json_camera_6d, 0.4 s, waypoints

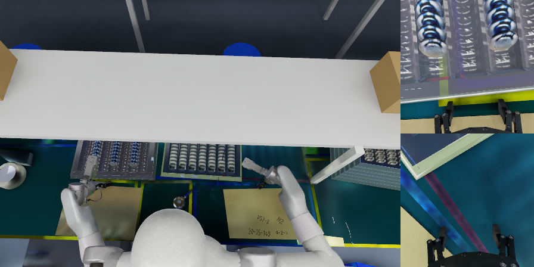R 314 226 1301, -2 19 98, 49 -85 18, 71. L -490 243 1285, 1 0 100, 100 7 -1, 71. Camera 1290, 2 -42 -91
{"right": {"position": [0.314, 0.226, 1.301], "rotation": [-0.869, -0.489, 0.076, 0.494, -0.851, 0.179], "gripper": 0.071}, "left": {"position": [-0.490, 0.243, 1.285], "rotation": [0.073, -0.997, 0.001, 0.997, 0.073, -0.010], "gripper": 0.071}}

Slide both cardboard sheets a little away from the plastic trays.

{"right": {"position": [0.314, 0.226, 1.301], "rotation": [-0.869, -0.489, 0.075, 0.494, -0.851, 0.178], "gripper": 0.071}, "left": {"position": [-0.490, 0.245, 1.287], "rotation": [0.072, -0.997, 0.003, 0.997, 0.072, -0.011], "gripper": 0.071}}
